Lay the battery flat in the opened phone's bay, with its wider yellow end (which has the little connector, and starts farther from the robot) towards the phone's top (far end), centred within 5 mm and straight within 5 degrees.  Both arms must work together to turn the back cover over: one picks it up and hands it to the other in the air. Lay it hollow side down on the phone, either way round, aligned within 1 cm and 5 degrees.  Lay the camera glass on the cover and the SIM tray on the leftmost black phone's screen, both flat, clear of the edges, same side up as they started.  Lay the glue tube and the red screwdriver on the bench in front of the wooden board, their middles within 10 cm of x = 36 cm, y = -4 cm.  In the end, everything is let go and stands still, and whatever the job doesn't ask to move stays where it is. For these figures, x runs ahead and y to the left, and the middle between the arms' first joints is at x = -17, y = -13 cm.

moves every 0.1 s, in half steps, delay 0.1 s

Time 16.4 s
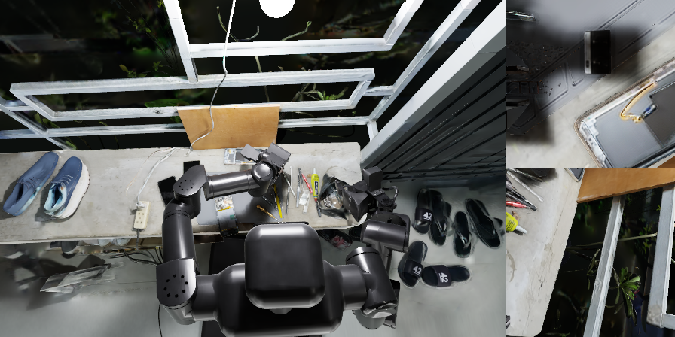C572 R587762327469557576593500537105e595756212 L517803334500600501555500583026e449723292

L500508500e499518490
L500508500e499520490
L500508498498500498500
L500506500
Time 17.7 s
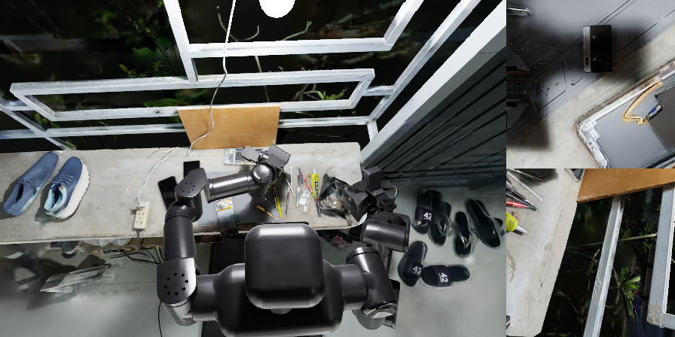C572 R587762327469557576593500537105e595756212 L517806334500600500556500583023e449726290

L500502500500500500486
L498502500500500500492
L498502500500500500492
L498502500500500500492
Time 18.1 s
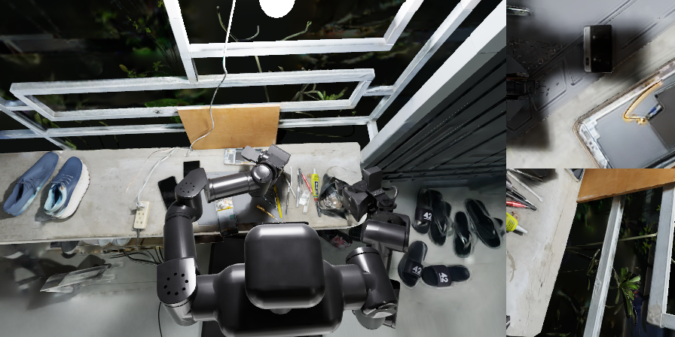C572 R587762327469557576593500537105e595756212 L517806334500600500556499583014e449726290

L498484500
L498470500
L499430504
L499400504
L503428506
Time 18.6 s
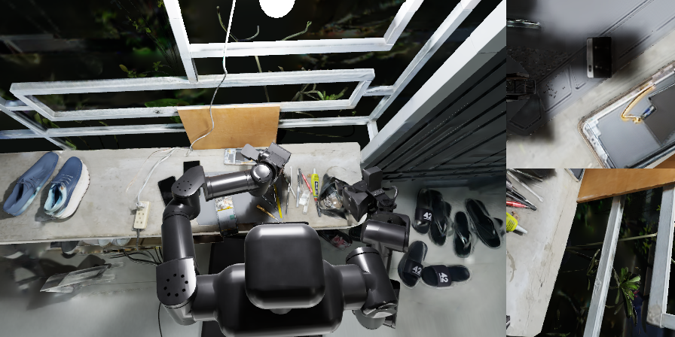C572 R587762327469557576593500537105e595756212 L517795334499600500556500583014e447723292

L503474505
hold
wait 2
L485502504e490498499
L453510516501500504490e470494496
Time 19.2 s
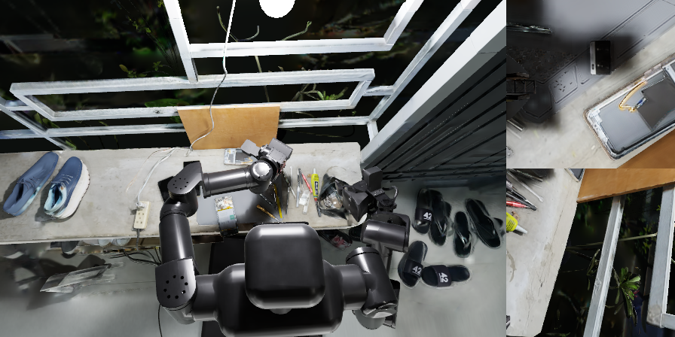C572 R587762327469557576593500537105e595756212 L517792334500600500556500583014e444720293

L409518530505500507490e443488492
L368524536505500509490e417480485
L332528533505498511490e397472474
L305526524505498511490e384466460
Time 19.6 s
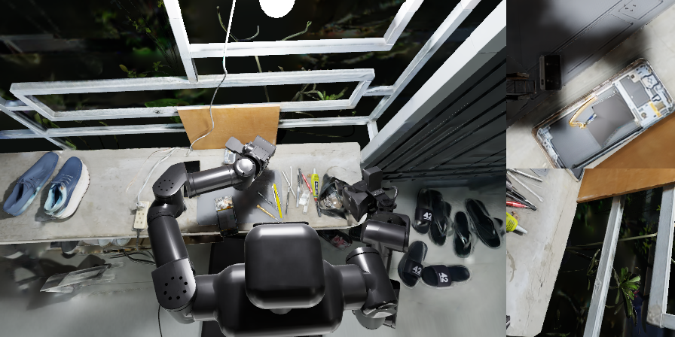C572 R587762327469557576593500537105e595756212 L492796341495600504556500583014e430716288

L289524505501498508490e376462445
L284518486499494506490e379458429
L291512463497492504490e386456416
L306506443496492499490e396456405
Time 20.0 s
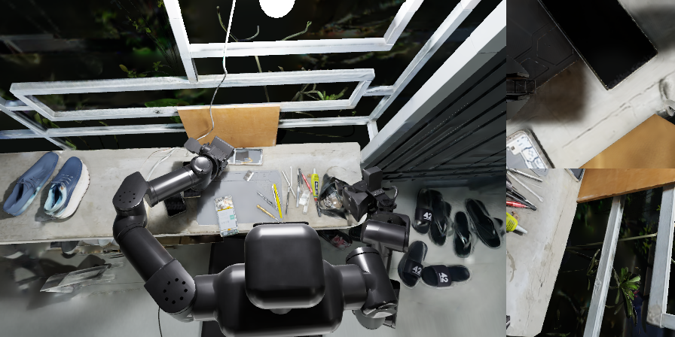C572 R587762327469557576593500537105e595756212 L454800340491599504554502584014e409710278

L330502428497492494490e411458397
L356500420497490492490e425462397
L388498418497490490490e445468404
L417496426497492490490e459476416
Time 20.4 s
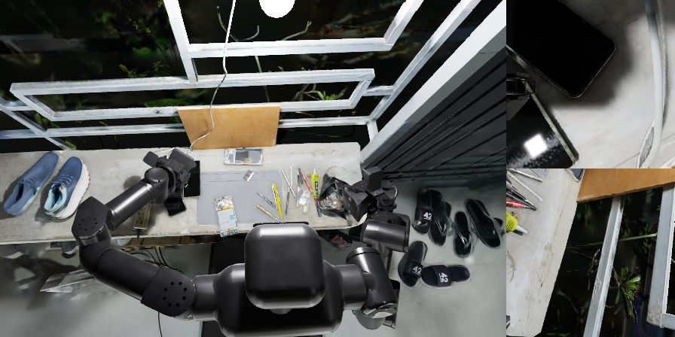C572 R587762327469557576593500537105e595756212 L418801323496600501547501588014e391701256

L443496442499492492490e474484436
L472498466501496494490e485490462
L492498487e496496485
hold
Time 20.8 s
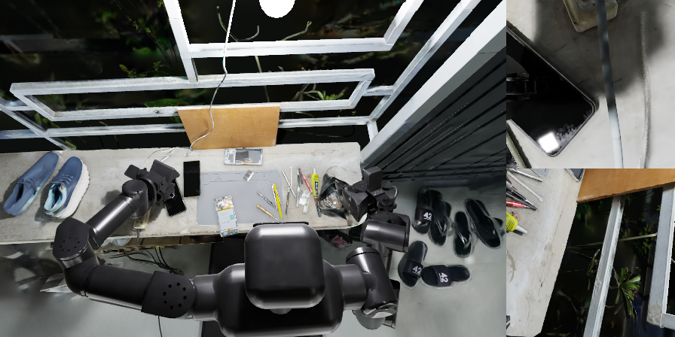C572 R587762327469557576593500537105e595756212 L410801315500600500544500590014e386699246

hold
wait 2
L504508501
L506518499
L505522497
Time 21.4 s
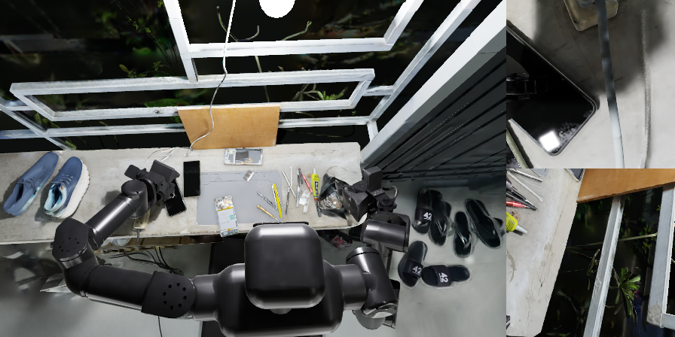C572 R587762327469557576593500537105e595756212 L411802315500600501544499590014e386699246

L502518498
L500508500500500500514
L500504500500500500512
L500502500500500500510
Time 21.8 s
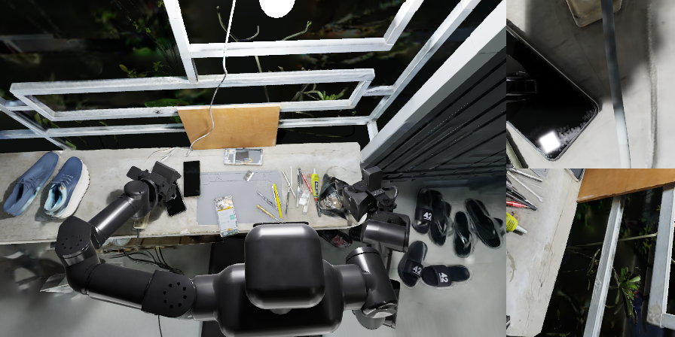C572 R587762327469557576593500537105e595756212 L411804315501600501544499590023e387699247

hold
hold
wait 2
L500486500
L500468500
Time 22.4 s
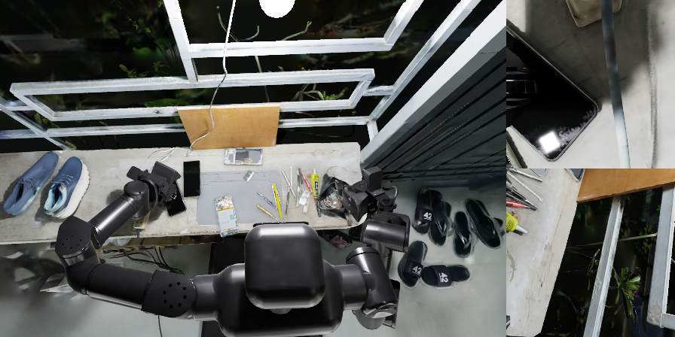C572 R587762327469557576593500537105e595756212 L411804315500600500544499590025e386699247

L500430502500500500540
L501400504500500500540
L503430508504500501540
L503472508504500499540
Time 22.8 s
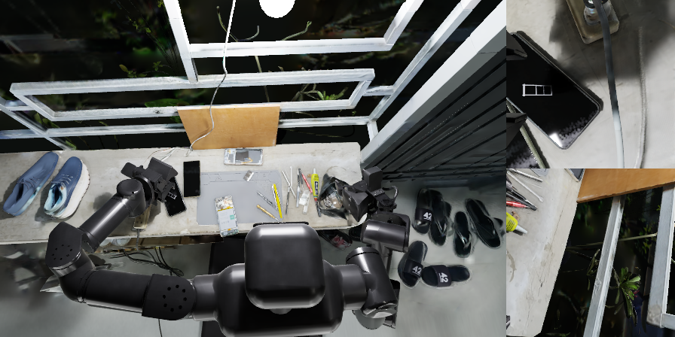C572 R587762327469557576593500537105e595756212 L411789315500600500544500590065e385696242

L500498500500500500531
L498498502500500500518
L498498502500500500506
hold
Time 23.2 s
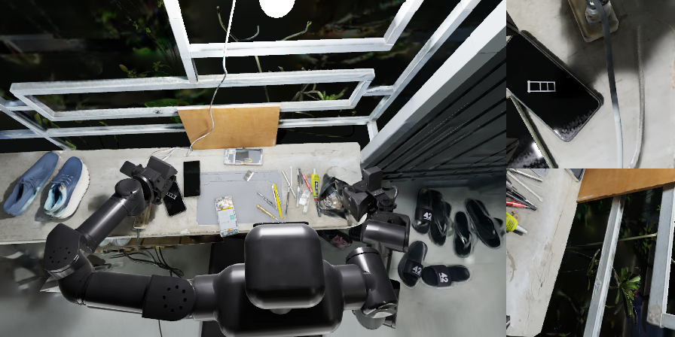C572 R587762327469557576593500537105e595756212 L411789315500600500544500590095e385696242

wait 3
R493504505500498502500e499502504
R475512519499494506500e495508520
R446524537499486510500e489514539
R416532553498478514500e484520558
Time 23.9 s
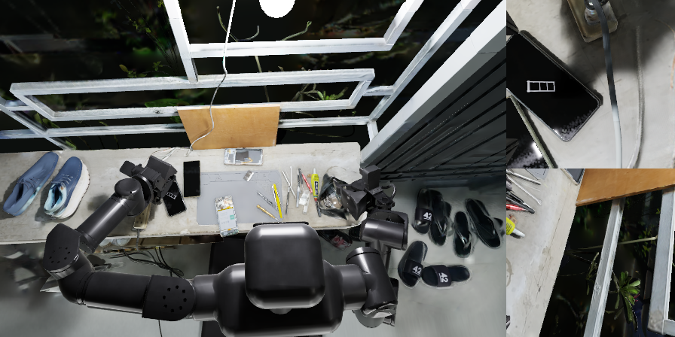C572 R583765330464556575591503541105e593758216 L411789315500600500544500590095e385696242

R384538565496470516500e479520578
R355542571494462513500e475520593
R327540569494456511500e469514607
R308540562495448505500e466506612
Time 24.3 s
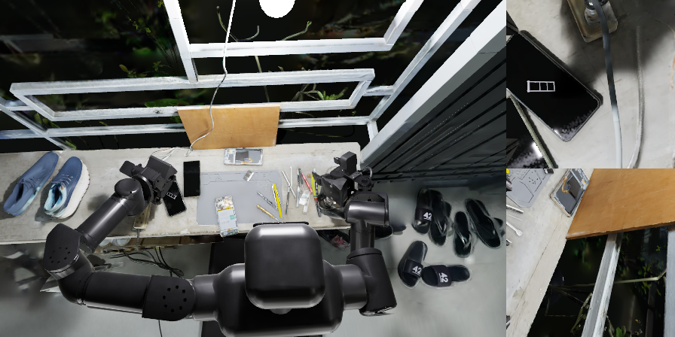C572 R556773343443555561578513561105e589760232 L411789315500600500544500590095e385696242

R300538547496444497500e466498618
R304540532495442489500e465488620
R318542515497440481500e463478620
R344548505498440473500e464468614
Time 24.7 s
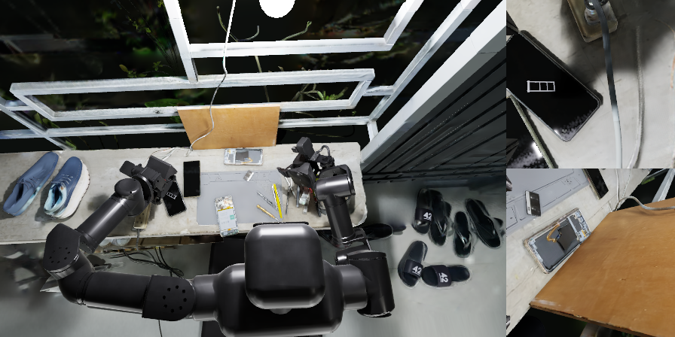C572 R523781349428559536553513584105e583760251 L411789315500600500544500590095e385696242

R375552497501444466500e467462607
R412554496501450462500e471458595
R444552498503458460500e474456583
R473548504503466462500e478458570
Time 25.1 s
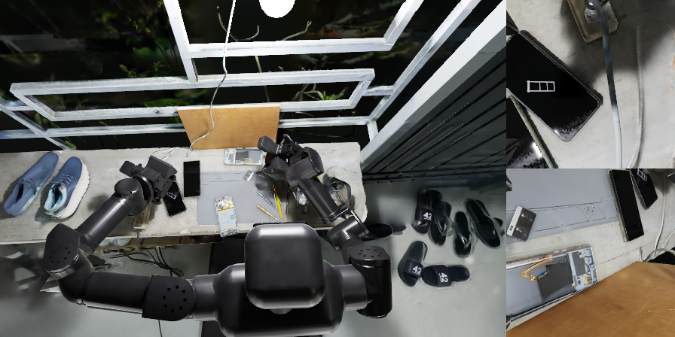C572 R501792348435575510521505598105e577753271 L411789315500600500544500590095e385696242

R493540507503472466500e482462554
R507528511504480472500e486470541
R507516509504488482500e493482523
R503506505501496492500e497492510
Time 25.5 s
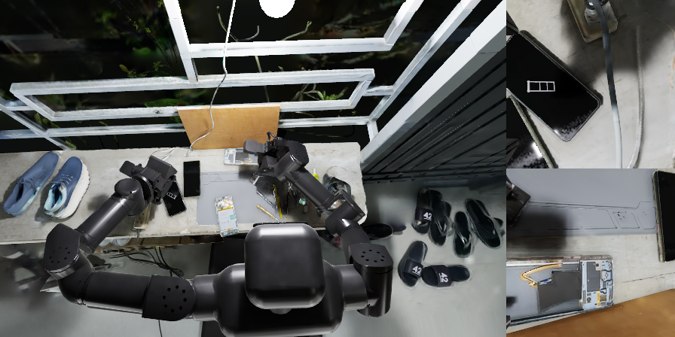C572 R500799349451587501504501600105e574747280 L411789315500600500544500590095e385696242

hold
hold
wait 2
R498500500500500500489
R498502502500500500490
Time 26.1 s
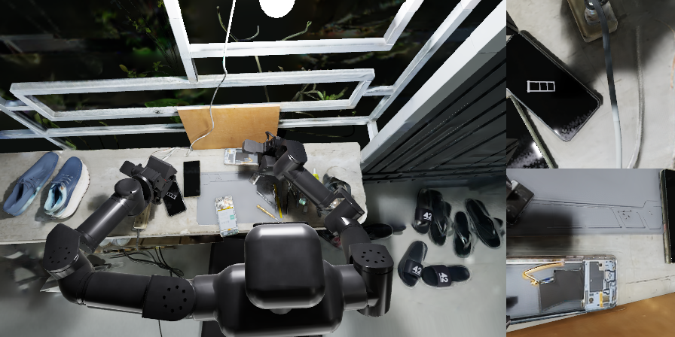C572 R500800349453588501503501600104e573746282 L411789315500600500544500590095e385696242

R496504501500500500473
R494506503500500500478
R494506503502498500467e508488513
R494506503502500500477e512486516
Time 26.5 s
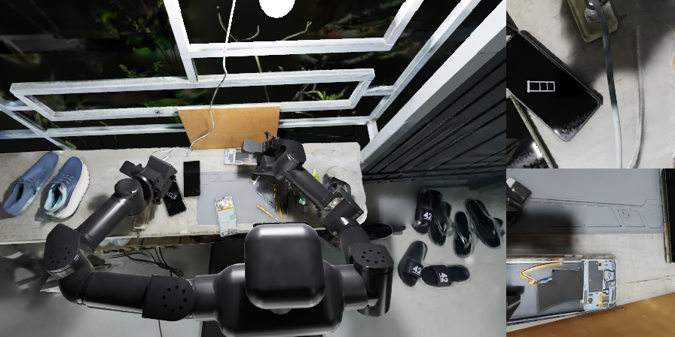C572 R499801350453588501503501600075e573745282 L411789315500600500544500590095e385696242

R499506504500500498467
R496504501500500500477
R496506501500500500467
R494506501500498502478
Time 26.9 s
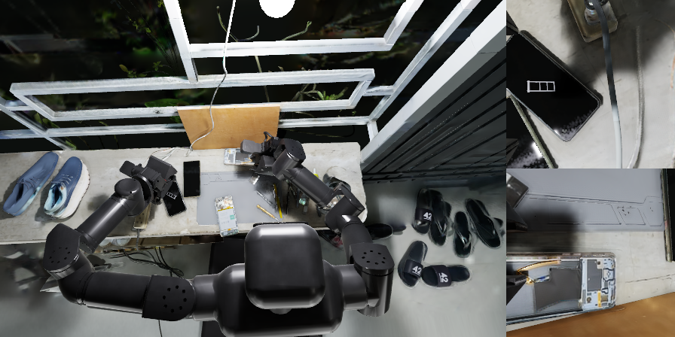C572 R498802350453588501503500600038e574744284 L411789315500600500544500590095e385696242

R496508501500500502486e505490511
R498510502e509488511
R504512503
R502510500
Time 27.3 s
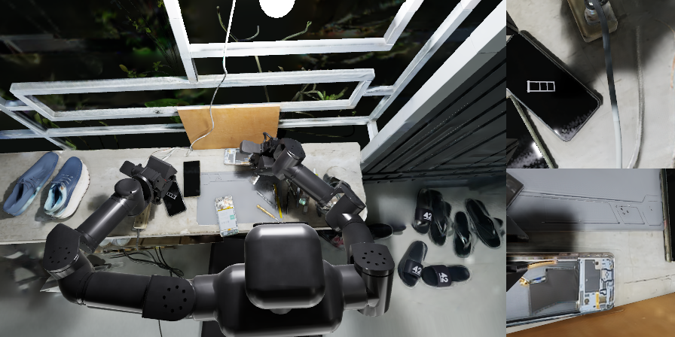C572 R497804350453588501503500600020e574743285 L411789315500600500544500590095e385696242

R500508500
R500508498
R500508498e505492509
R498508498e507490511
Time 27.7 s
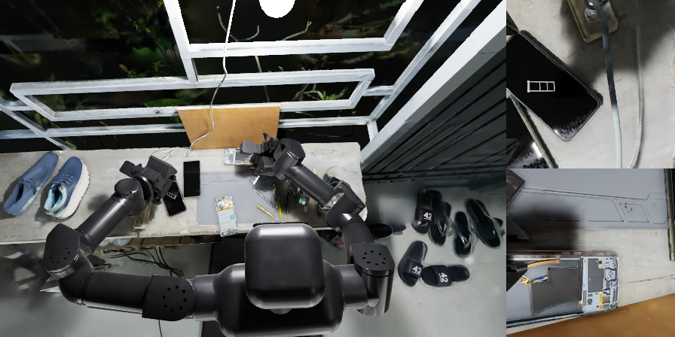C572 R497805350452588502503500600020e574742286 L411789315500600500544500590095e385696242

R500500500
hold
hold
hold
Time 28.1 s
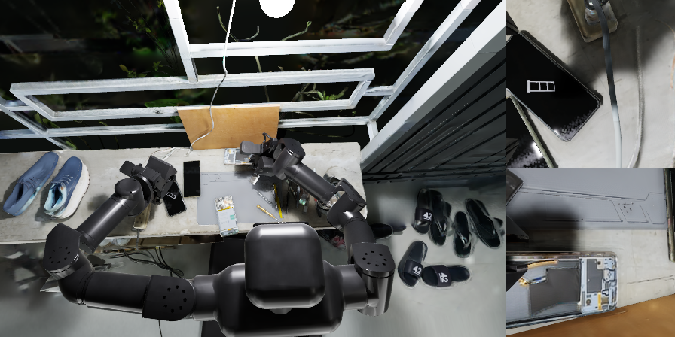C572 R497805351453588502503500600020e575741287 L411789315500600500544500590095e385696242

R500500500500500502480
R500500500500500502480
R500502500500500500489
hold
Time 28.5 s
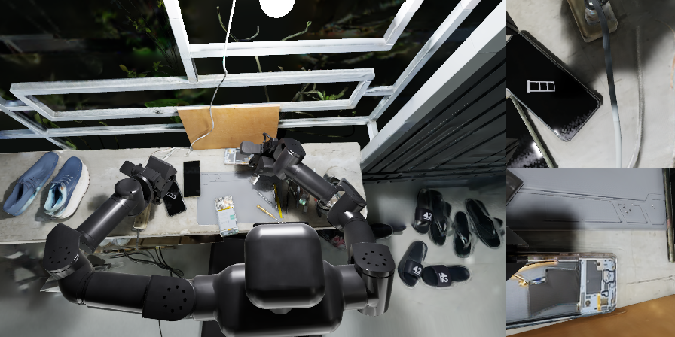C572 R497805350452588501503500600003e575741287 L411789315500600500544500590095e385696242

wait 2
R500484500
R500468500
R499432476
R501408452
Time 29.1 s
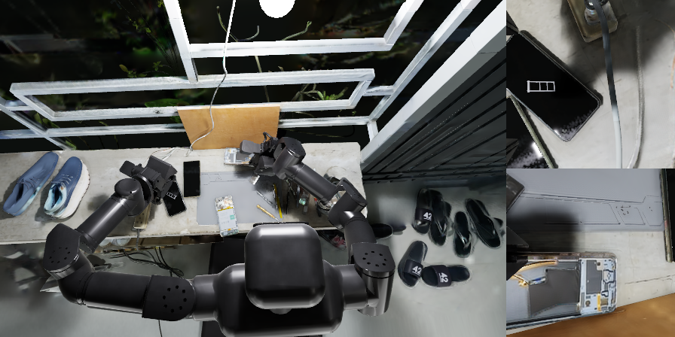C572 R498801349453588501504501600003e576741287 L411789315500600500544500590095e385696242

R495434463
R494476485
hold
hold
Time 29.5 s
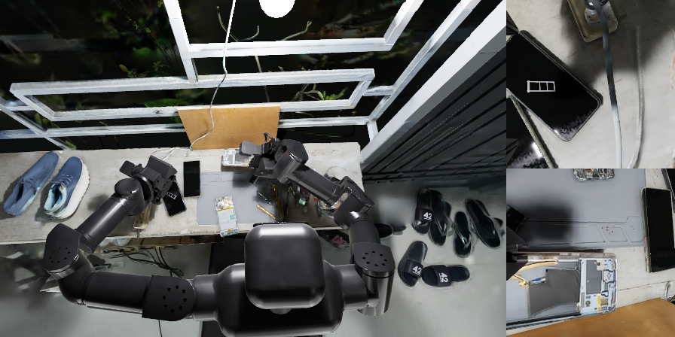C572 R498792344452588501503500600003e581741286 L411789315500600500544500590095e385696242

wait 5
R497492492497504510497
R494484483494506517497
R490476472490510527497
R487470464489512533497
